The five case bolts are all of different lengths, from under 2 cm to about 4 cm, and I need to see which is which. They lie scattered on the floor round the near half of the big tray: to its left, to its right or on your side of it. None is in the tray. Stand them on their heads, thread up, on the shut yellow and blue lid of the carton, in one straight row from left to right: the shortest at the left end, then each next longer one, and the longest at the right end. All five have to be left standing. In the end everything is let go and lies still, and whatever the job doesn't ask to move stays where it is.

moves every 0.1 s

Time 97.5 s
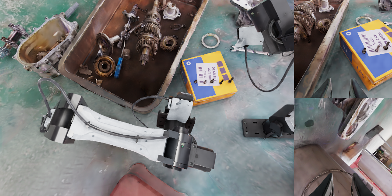C571 R596622349545557569478433571022 L518637294518543589598502480022

hold
hold
hold
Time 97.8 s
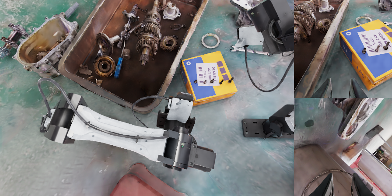C571 R596622349545557569478433571022 L518637294518543589598502480022

done
